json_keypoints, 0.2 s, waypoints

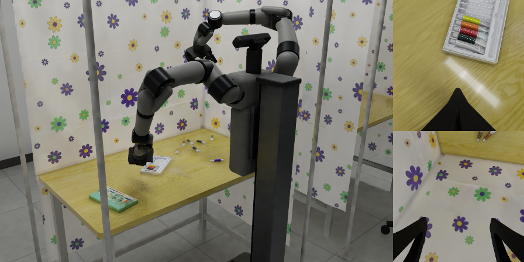R 407 -59 463, 49 -29 -83, 6 95 -30, 68. L 309 321 85, 50 -40 -77, -63 -78 -1, 0. Camera -1088 1146 823, 73 -59 -34, -63 -78 0
{"right": {"points": [348.9, -25.3, 561.8, 404.9, -101.5, 475.9, 410.0, -17.4, 449.8]}, "left": {"points": [248.3, 368.3, 177.7, 302.2, 313.0, 85.3, 314.8, 328.5, 85.5]}}

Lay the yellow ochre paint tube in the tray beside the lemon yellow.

{"right": {"points": [420.9, -12.6, 460.2, 455.3, -74.6, 357.7, 471.4, -10.4, 346.3]}, "left": {"points": [246.3, 368.2, 176.3, 299.4, 312.3, 83.8, 312.1, 327.7, 83.9]}}
